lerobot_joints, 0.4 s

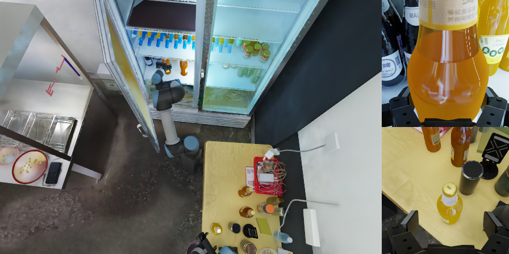R joints -134 -124 117 -74 -124 106, -99 -230 295, 55 15 -82, 26 -97 0, 75. L joints -45 -46 92 -198 -116 13, 26 1238 123, 49 77 -42, 84 -54 0, 66. Camera -157 -30 1695, 12 35 -93, 95 -32 0
{"right_j1.pos": -133.7, "right_j2.pos": -123.9, "right_j3.pos": 116.7, "right_j4.pos": -74.0, "right_j5.pos": -124.1, "right_j6.pos": 105.7, "right_grip.pos": 88, "left_j1.pos": -45.4, "left_j2.pos": -46.2, "left_j3.pos": 91.5, "left_j4.pos": -197.7, "left_j5.pos": -116.1, "left_j6.pos": 13.0, "left_grip.pos": 78}

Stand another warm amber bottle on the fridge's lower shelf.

{"right_j1.pos": -133.7, "right_j2.pos": -123.9, "right_j3.pos": 116.7, "right_j4.pos": -74.0, "right_j5.pos": -124.1, "right_j6.pos": 105.7, "right_grip.pos": 88, "left_j1.pos": -45.5, "left_j2.pos": -46.2, "left_j3.pos": 91.5, "left_j4.pos": -197.7, "left_j5.pos": -116.0, "left_j6.pos": 13.0, "left_grip.pos": 100}
